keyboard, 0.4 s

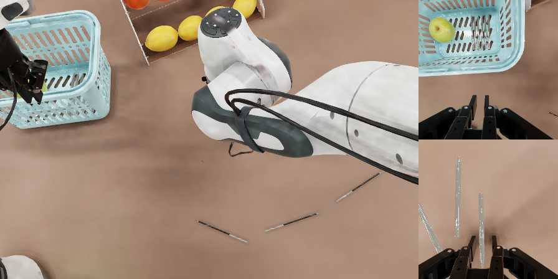R -39 838 418, 1 100 -1, 74 -1 -67, 28. L -416 594 375, -3 100 -5, 100 3 0, 18. Camera 851, -11 91 40, 99 12 0

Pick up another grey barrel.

L> d21 f21 s41 i1 z12
